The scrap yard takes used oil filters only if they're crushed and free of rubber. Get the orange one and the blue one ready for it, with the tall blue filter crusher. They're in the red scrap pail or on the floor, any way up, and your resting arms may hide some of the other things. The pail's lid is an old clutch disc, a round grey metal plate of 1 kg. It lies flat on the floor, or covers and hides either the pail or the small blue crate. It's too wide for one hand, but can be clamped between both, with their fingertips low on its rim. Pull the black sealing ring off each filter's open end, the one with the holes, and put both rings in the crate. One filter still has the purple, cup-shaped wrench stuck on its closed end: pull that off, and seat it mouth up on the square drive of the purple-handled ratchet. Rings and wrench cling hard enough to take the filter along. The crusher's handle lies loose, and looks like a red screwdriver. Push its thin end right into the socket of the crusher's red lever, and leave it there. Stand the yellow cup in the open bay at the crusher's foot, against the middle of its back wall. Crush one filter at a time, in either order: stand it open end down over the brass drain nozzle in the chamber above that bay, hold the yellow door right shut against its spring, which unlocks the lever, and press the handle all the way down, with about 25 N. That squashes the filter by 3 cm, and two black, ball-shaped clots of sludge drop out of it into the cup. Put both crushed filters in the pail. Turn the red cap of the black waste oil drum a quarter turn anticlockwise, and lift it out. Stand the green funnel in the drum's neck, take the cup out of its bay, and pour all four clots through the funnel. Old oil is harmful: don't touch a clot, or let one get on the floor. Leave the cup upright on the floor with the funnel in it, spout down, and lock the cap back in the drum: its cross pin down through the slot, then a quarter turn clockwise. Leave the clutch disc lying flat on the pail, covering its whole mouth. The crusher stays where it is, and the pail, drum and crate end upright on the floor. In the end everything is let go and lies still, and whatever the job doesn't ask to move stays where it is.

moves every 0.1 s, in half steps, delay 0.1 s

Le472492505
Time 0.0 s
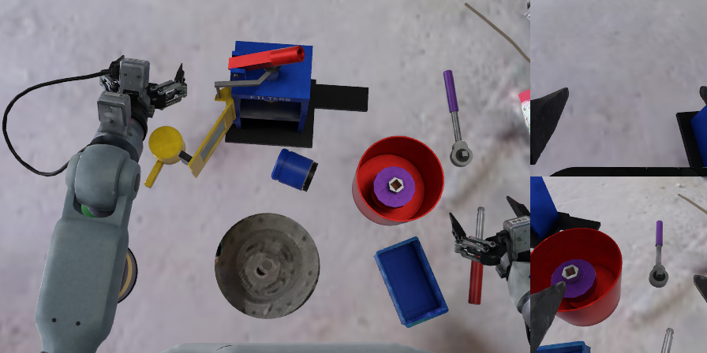C579 R589777297478560577596501527102e615682163 L452773361512556582599499486102e426731210

Le445482512
Le434476518
Le436474519
Le438472523
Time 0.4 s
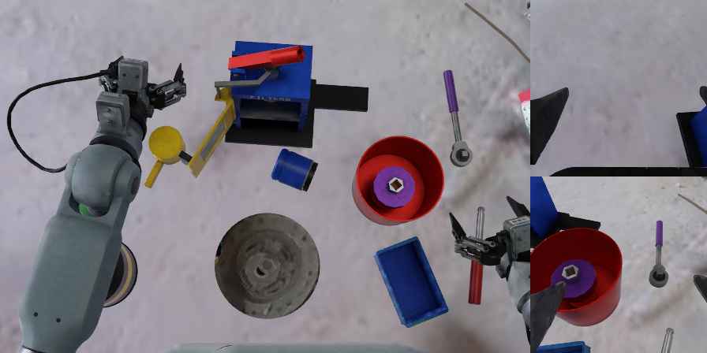C579 R589777297478560577596501527102e615682163 L451773361512556582599499487102e416728212

Le440470525
Le431462530
L494502499e425456535
L494506497e424450539
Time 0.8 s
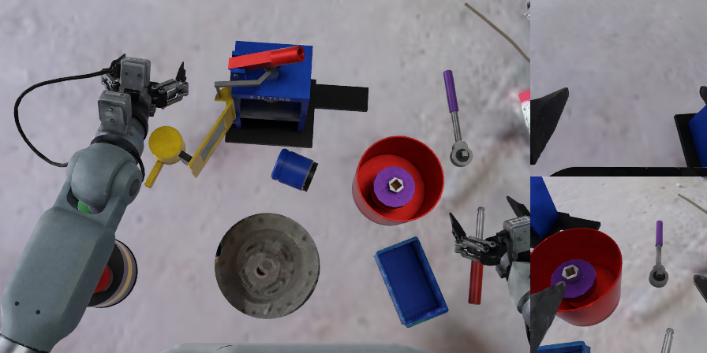C579 R589777297478560577596501527102e615682163 L452772361513555582599499485102e406722217

L493506495e426446543
L491508493e429444544
L489508495e433440548
L489508495e435438552
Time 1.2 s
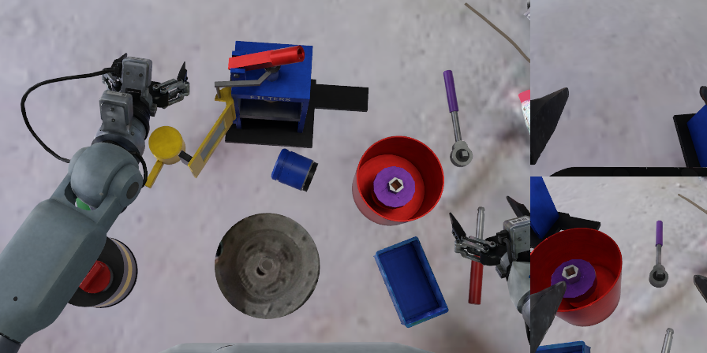C579 R589777297478560577596501527102e615682163 L453772361513555582599499485102e396715224

L487508493e440434553
L485508494e444432555
L483508494e448432558
L483508494e454430560
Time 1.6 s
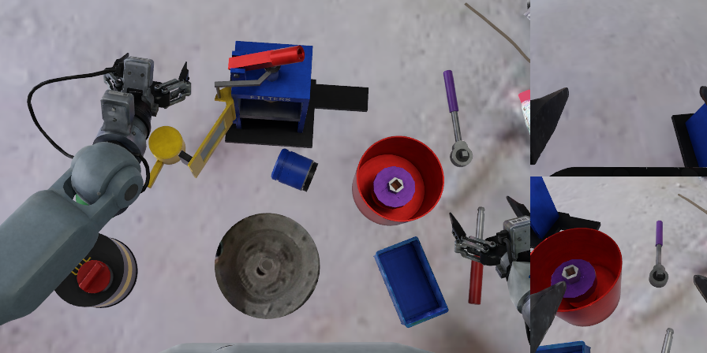C579 R589777297478560577596501527102e615682163 L454772361514555582599499484102e388706232

L481508494e459428561
L481506496e463428563
L479506496
L477506495
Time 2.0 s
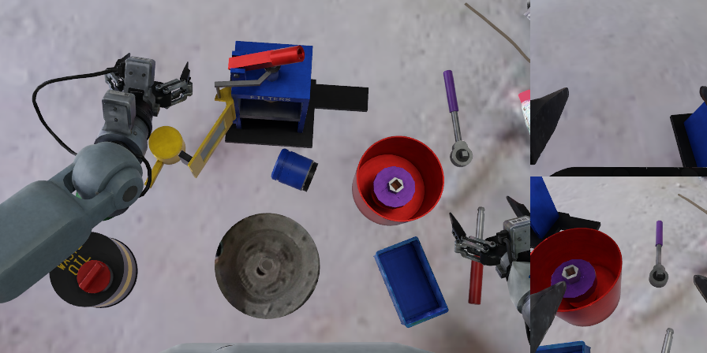C579 R589777297478560577596501527102e615682163 L454772361514555582599500484102e383698240

L479508494
L486502500
L492502499
L496504496
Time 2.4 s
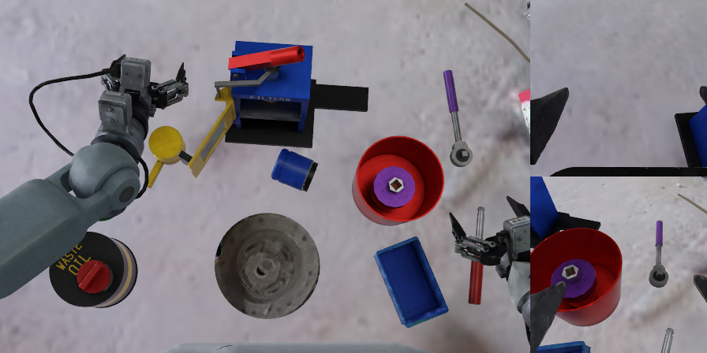C579 R589777297478560577596501527102e615682163 L452772361512556582599499486102e382695242

L498504496
hold
hold
hold
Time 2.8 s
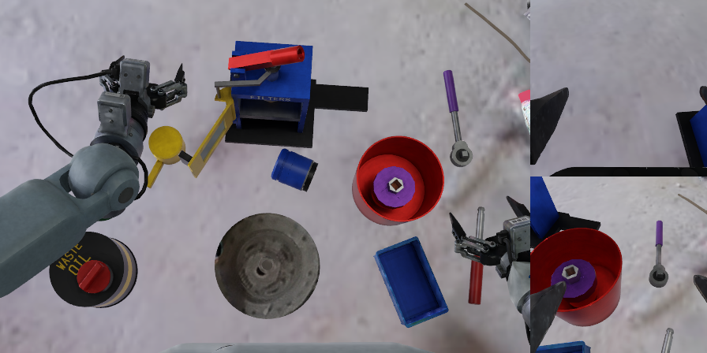C579 R589777297478560577596501527102e615682163 L452773361512556582599500486102e382694242

hold
R486510498498494498493 L496512486496502500460
R471522493498490498493 L495524472494504501460
R439542491494480497495 L491554439486506504460
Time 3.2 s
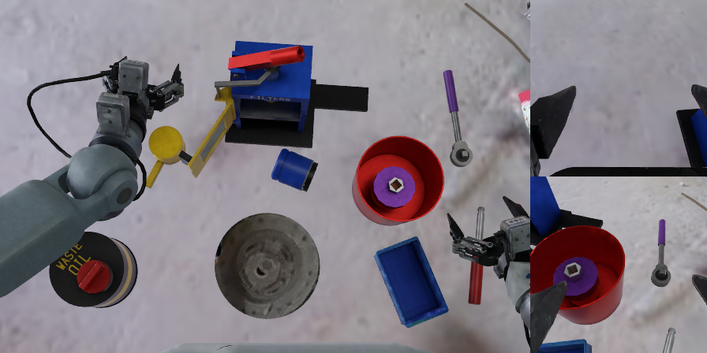C579 R587779296477560576596500529098e616683164 L451774359512557581599499485082e381694242

R410560488491470495500 L490578411480510504467
R388554503491466493500 L488590395476512505479
R379546514491466491500 L486592391477512507490
R373528531495466491500 L486592391477512507500
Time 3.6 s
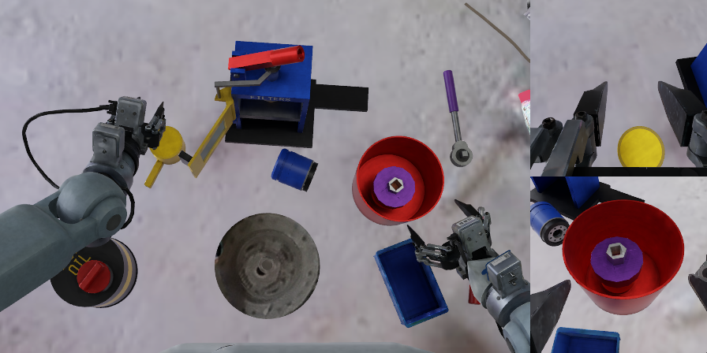C579 R566791295464568564586497551095e619692175 L448791340516569571597500478040e378691237

R372522539497468490500 L483592389475512507500
R372520547497466488500 L483582401478510504500
R373522551496466486500 L486574415480510504500
R382530560500464482500 L489552441486506504500
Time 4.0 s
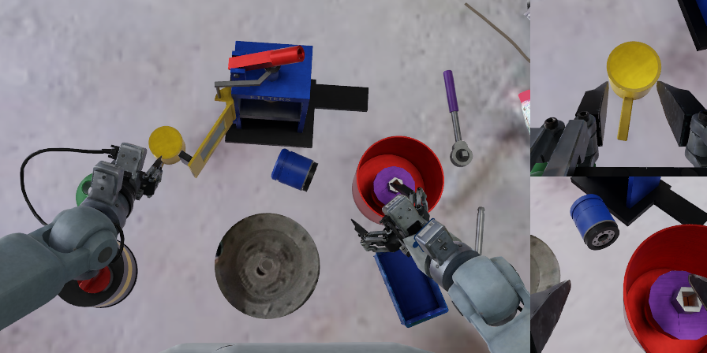C579 R543796301457573553572493569095e617705189 L446806322518579559596500471040e377689234

R384538559502460480500 L492532463492504503500
R417554552503462473500 L498514482
R444566543505464471500 L499508492
R473558525502476478500 L500504496
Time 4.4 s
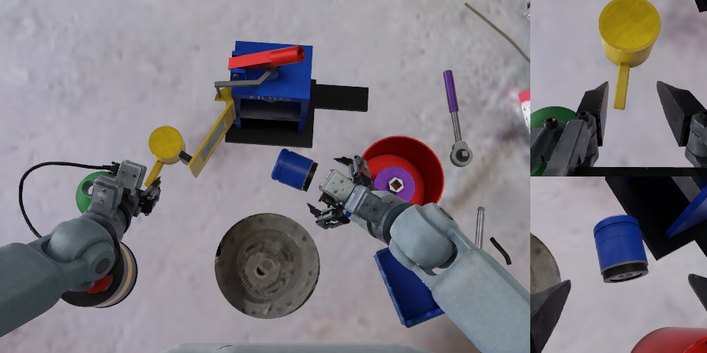C579 R522808312459581541545479587095e611719212 L444811316518582555595500469040e376689233

R488540515500486486500 L500502496
R497520506501492494500 L502502496
R498506502 L502502496
hold
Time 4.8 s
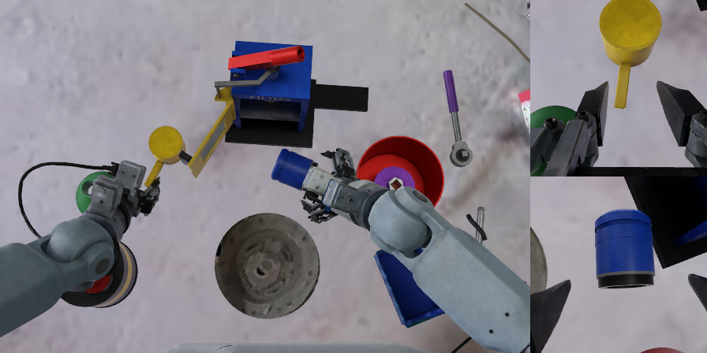C579 R521812314461583539538476589095e608721220 L444811316518582555595500469040e376689233

hold
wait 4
R491518509 L511488495497496494540
R482536516 L525474487497494488540
R476544519 L552444476495488474540
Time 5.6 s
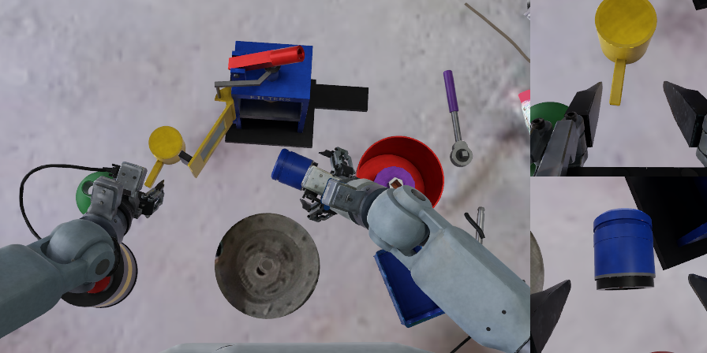C579 R519816316460583539538476589095e606723222 L446809314521582554595495470070e375687232

R478544521 L571422466490482461525
R478544521 L586406460489482455513
R478546521 L588400460491480457505
R487528512500502500460 L592402455489480455500
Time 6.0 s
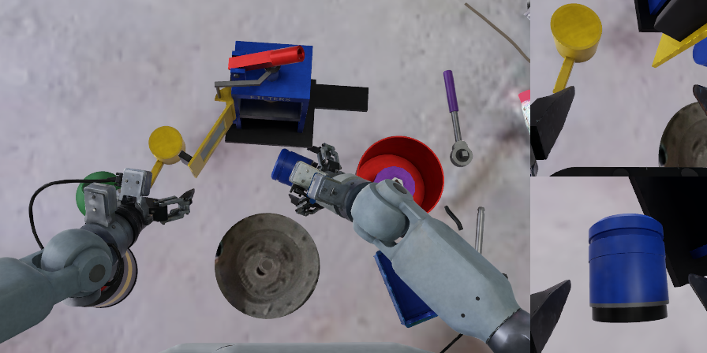C579 R514825320460583539538476589095e599726225 L462793306537578551593465486094e372681229

R498510502500502500460e487508495 L593402453489482455500
R500500500500500500460 L580412461490482461500
R498500498500502502460 L572422464490484465500
R498500498500502502460 L548446476495490476500
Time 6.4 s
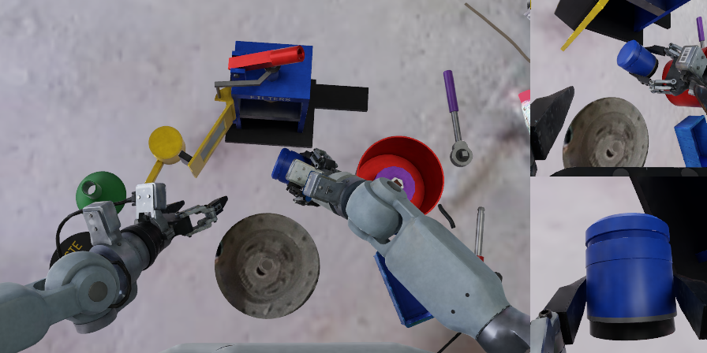C579 R514826321461583539538476589066e597728226 L479775297552569551579439502094e370676226

R498502498498500500460 L528466485496494484500
R498488498 L511486495497496492500
R498472498 L502494502
R496448502
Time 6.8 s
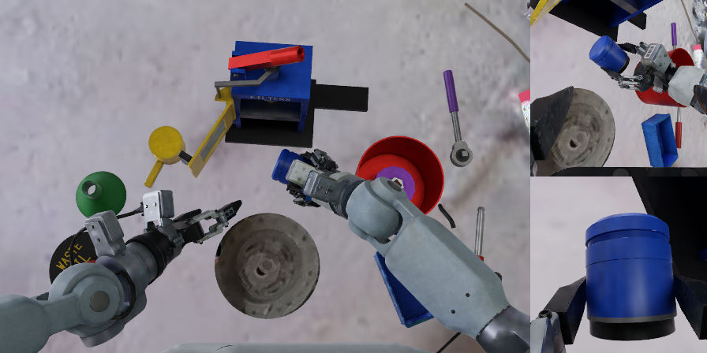C579 R514824320461584538538477590066e597727225 L483771295555566551575434505094e370675225

R494434505e512494485
R495442507e506498483
R495458507
R499478506
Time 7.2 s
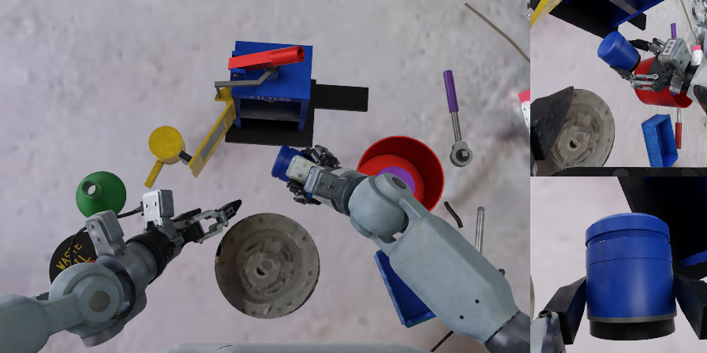C579 R514815320461584538538477590066e599726224 L483771295555566551575434505094e370675225

R499488506
R500494504
R500494504
R500496502
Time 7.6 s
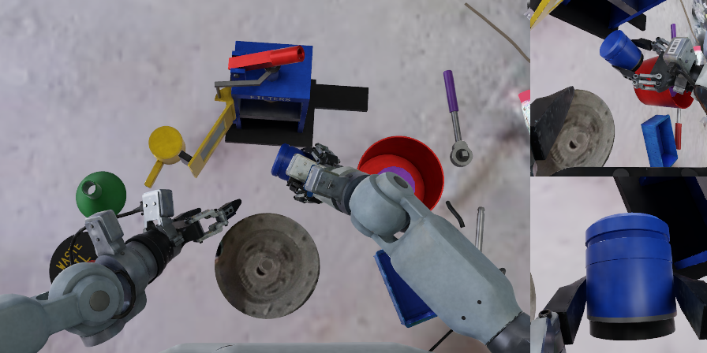C579 R514814320461584538538477589066e600726223 L483771295555566552575434505094e370675225

hold
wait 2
R505484493501502506490 L516500500500500498500
R511468487500502514490 L534498498500498496500
R525436471495504527490 L572494498497496488500
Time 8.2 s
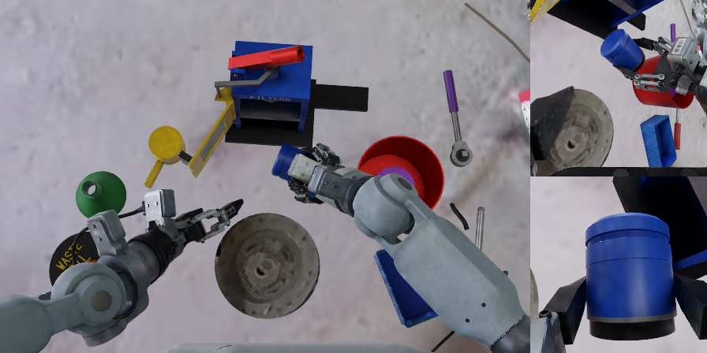C579 R514810319457581539540479589066e603724219 L485771295555565552574433506094e372680225

R536408460492506537490 L604492496496494482500
R545392455493506541490 L621490498496492480500
R547388450493506545490 L624492496494492481500
R545400453494506539490 L612492497494492483500
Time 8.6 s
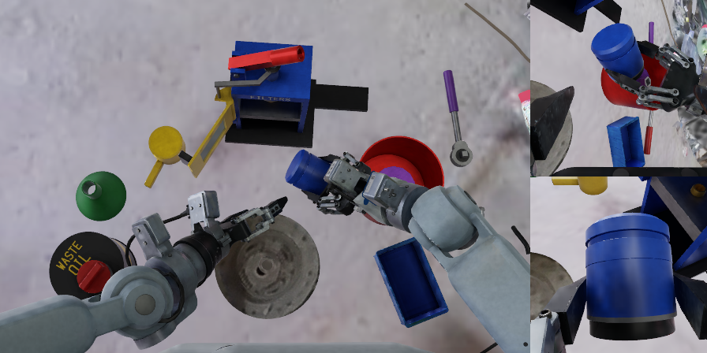C579 R521792311437569536546496588066e613716209 L505769295560560553565425512094e379694226

R541416457494506533490 L596494497496494484500
R525442471495504523490 L564498499499496490500
R518468482497502512490 L538502498497498494500
R505484491499500508490 L516504498
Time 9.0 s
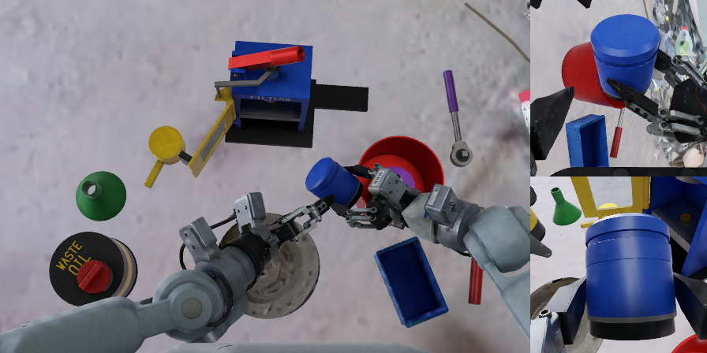C579 R528776303425555536549509587066e621706198 L523767295563555554556419517094e389709228

R502496496 L506504497
hold
hold
hold
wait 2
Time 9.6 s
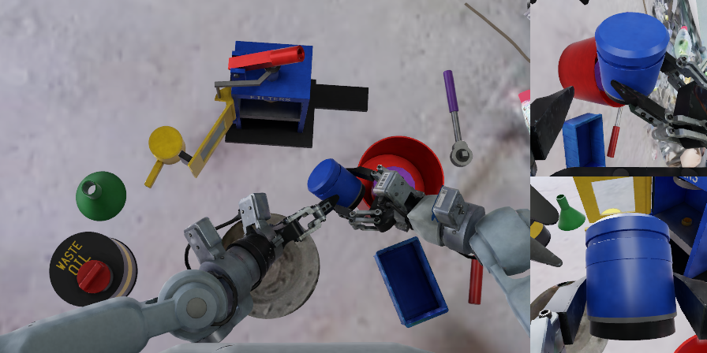C579 R528775303424554536549510587066e622705198 L524768294564555554556419517094e391710228

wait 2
L513512513
L527524523502500502500
L532528531
L531530529
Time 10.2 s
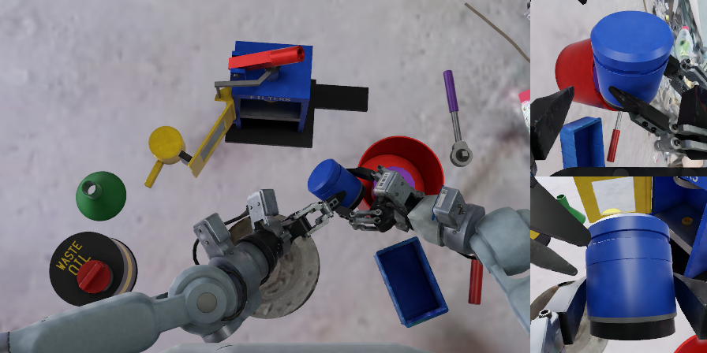C579 R528775303424554536549510587066e622705197 L528771297563555554556419517094e395713229

L529530529
L529532529502498502500
L518518518502500502460
L505506507500500502460
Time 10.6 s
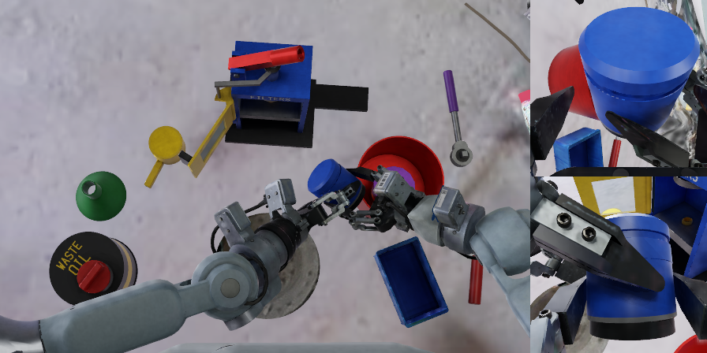C579 R528775303424554536549510587066e622705197 L534777302563555555557419516084e402719232

L498500504500500500460
L498500502500500500460
L498500502500500500460
L498500502500500500460
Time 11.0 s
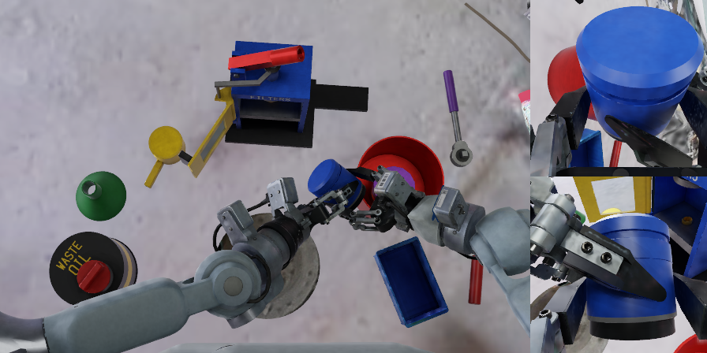C579 R528776303424554536549511587066e622705197 L534777302563556555557420516066e402719233

hold
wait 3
R500500500500500500520
R500500500500500500520
R500500500500500498517
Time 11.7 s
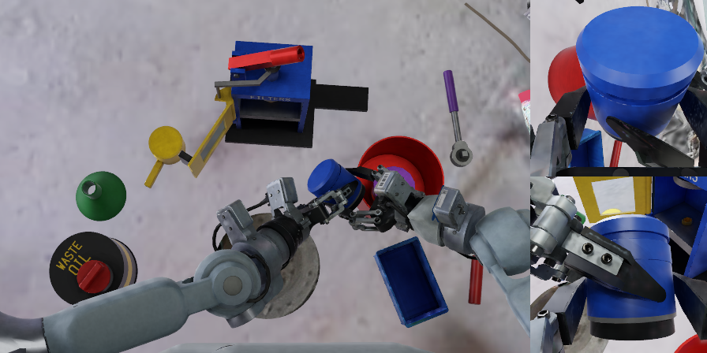C579 R528775303424554536549510587073e622705197 L534777302562556554558420516066e402719233

R502504500500500498505 L504492502
R510498497 L506492501
R517494492 L504494500
R534480482 L502494500497498494490
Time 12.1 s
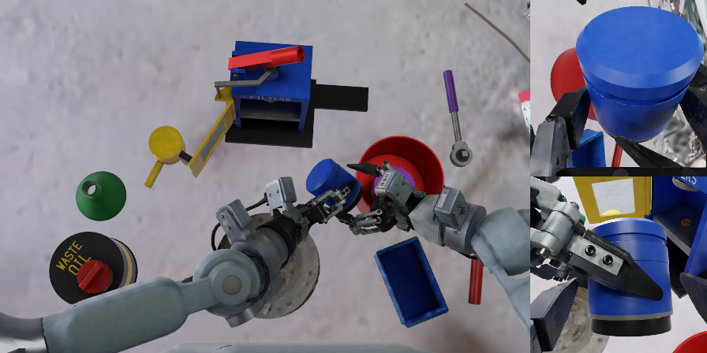C579 R529774303424554536549510587085e623703196 L534777303562556555558420516066e402719232

R545468475500500502500 L498494500493496489490
R545474475506498515500 L488496501483492476490
R537486476511498529500 L484494504476490464490
R536510482512500533500 L477498507474488463490
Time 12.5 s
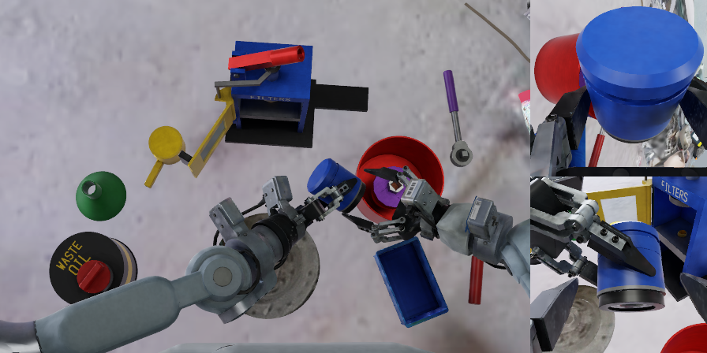C579 R536767298417542538546511588085e625699193 L534774302570550551541413529066e400718229

R529518487512500533500 L477496507473488461490
R521520492509502529500 L478498504476488466490
R518518496509502523500 L479502506479490472490
R512514497506500515500 L486502502486494479490
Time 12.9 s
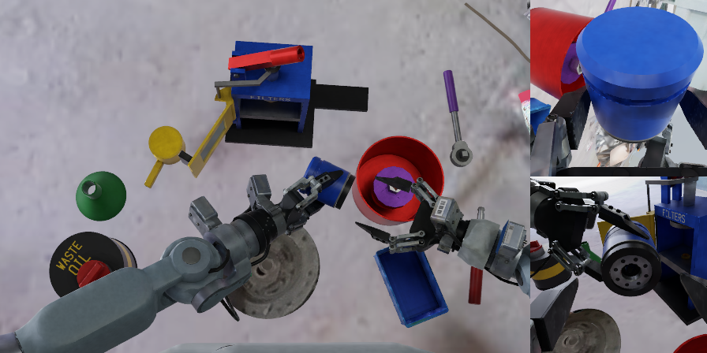C579 R540768296410518540542512590085e620704191 L531772303578539549514413547066e397716224

R508510501501500510500 L488506501493496489490
R504506502 L496504498495498494490
R502506500 L498504498
hold
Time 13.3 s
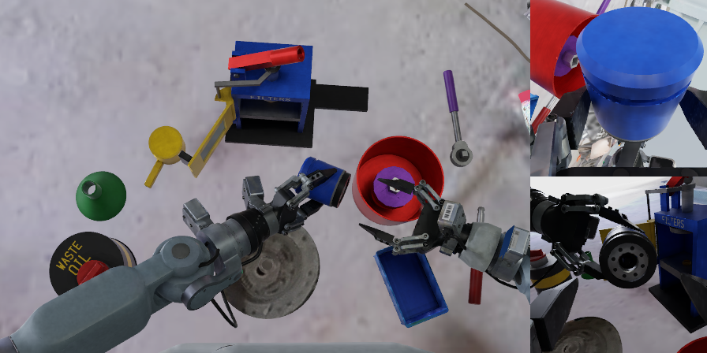C579 R541769296409514540542513590085e617707192 L529772304579536549509414550066e396715222

L498502498
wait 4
R479504510
R458506519
R448504522
R448504524
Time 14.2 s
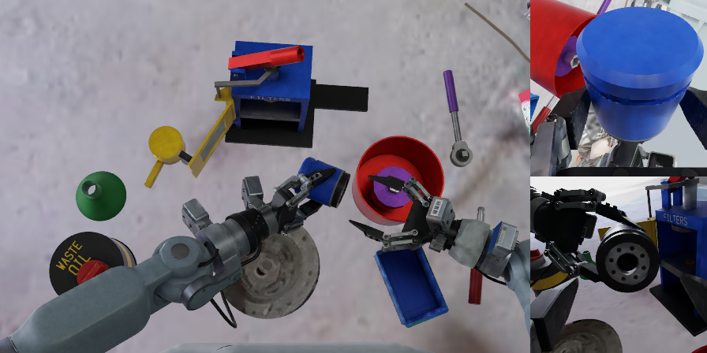C579 R536770298409514540542514590085e616709193 L529773304579536549509414550066e396715222

R470502516502500500460
R491498505502500500460
R500498500500500498460
R500498500500500498460
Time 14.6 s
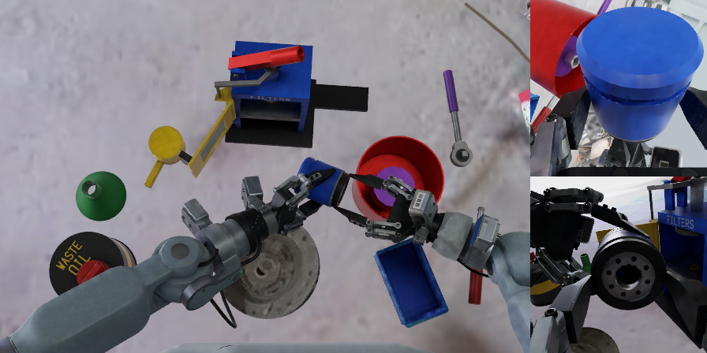C579 R530771300410514540542514590061e613712195 L529773304579537549509414550066e396715222

R500498500500500500460
R500498500500500500460
R515496492
R530494484
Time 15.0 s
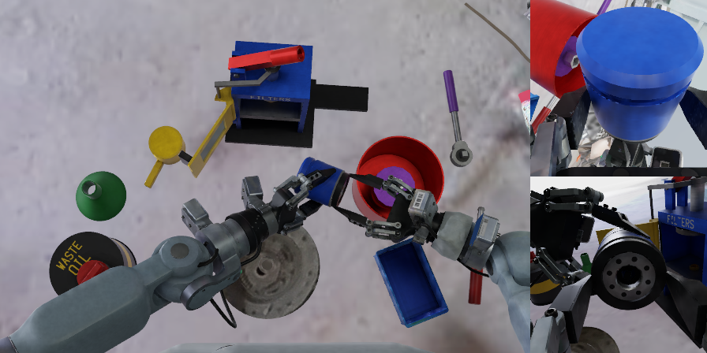C579 R531770300409514540542514590061e614711194 L529772304579536549509414550066e396715222

R540496483
R540496483
R525500489
R509504495
